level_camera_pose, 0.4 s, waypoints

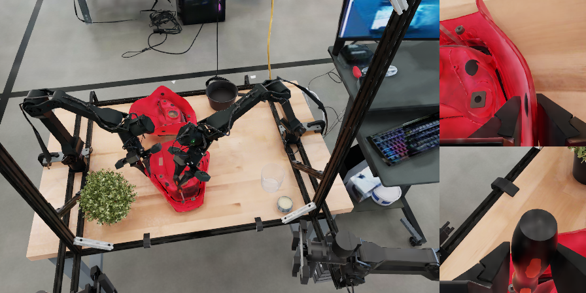R -148 1004 639, -55 66 -51, -68 1 73, 23. L -273 1063 711, 40 76 -52, -92 32 -24, 6. Camera 1172, 0 79 62, 100 0 0
R463751410445566449432501573023 L432766428540576448408532476006

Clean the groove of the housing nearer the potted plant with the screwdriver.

R461751409444565450432498574000 L432766428540576448408532476000
